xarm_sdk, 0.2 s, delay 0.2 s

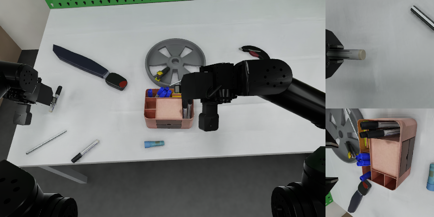R 385 -53 241, 47 42 -78, -21 91 36, 44. L 467 492 61, 27 -7 -96, 20 98 -1, 14. Camera -1 -1 857, 46 2 -89, -3 -100 -4
right.set_servo_cartesian([384.9, -53.4, 241.0, 154.9, 30.8, 179.7])
right.set_gripper_position(350)
left.set_servo_cartesian([467.5, 491.9, 61.2, -179.2, 16.4, 168.9])
left.set_gripper_position(111)

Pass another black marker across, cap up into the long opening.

right.set_servo_cartesian([384.8, -53.4, 241.0, 154.9, 30.8, 179.5])
right.set_gripper_position(358)
left.set_servo_cartesian([451.0, 394.6, 100.3, -173.5, 27.0, 159.6])
left.set_gripper_position(0)
